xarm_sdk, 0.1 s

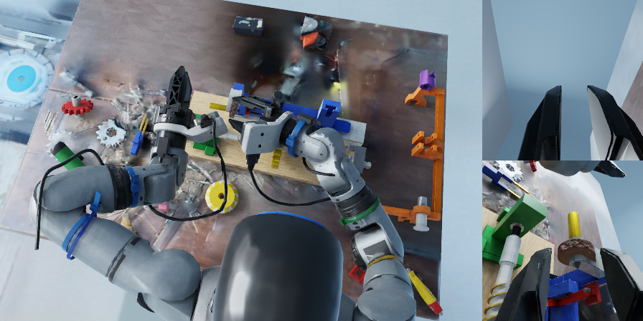R 322 110 134, 33 90 -29, 71 -4 70, 39. L 344 205 190, 99 4 12, 13 -10 -99, 20. Camera -1 41 859, 31 6 -95, 19 -98 0
right.set_servo_cartesian([321.6, 110.2, 133.6, 112.3, -40.5, 144.8])
right.set_gripper_position(401)
left.set_servo_cartesian([343.8, 204.6, 190.2, -82.8, -5.9, -88.5])
left.set_gripper_position(204)

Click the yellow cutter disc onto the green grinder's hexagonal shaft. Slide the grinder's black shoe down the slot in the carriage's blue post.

left.set_servo_cartesian([351.0, 222.9, 202.2, -77.2, -11.8, -80.1])
left.set_gripper_position(212)
